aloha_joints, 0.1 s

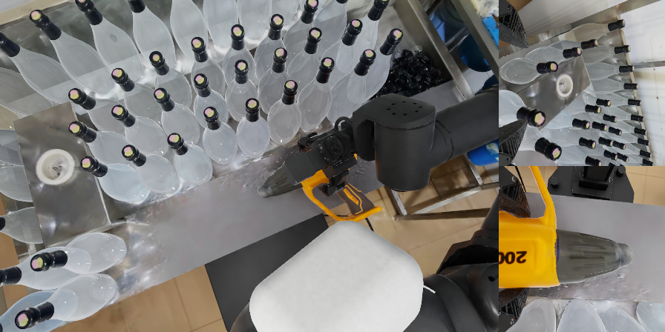R joints 94 -123 -102 -150 -48 84 44, 280 -142 67, -1 17 -99, 99 11 1, 87. L joints 45 55 99 -117 24 65 -94, 272 554 325, 72 -39 -58, -48 -88 0, 92. Camera 201 48 845, 18 -7 -98, -35 -93 0
[0.779, 0.962, 1.733, -2.038, 0.424, 1.141, -1.634, 1.00, 1.640, -2.150, -1.787, -2.621, -0.840, 1.473, 0.774, 0.94]

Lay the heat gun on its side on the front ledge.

[0.779, 0.962, 1.733, -2.038, 0.424, 1.141, -1.634, 1.00, 1.671, -2.199, -1.817, -2.601, -0.862, 1.508, 0.745, 0.50]
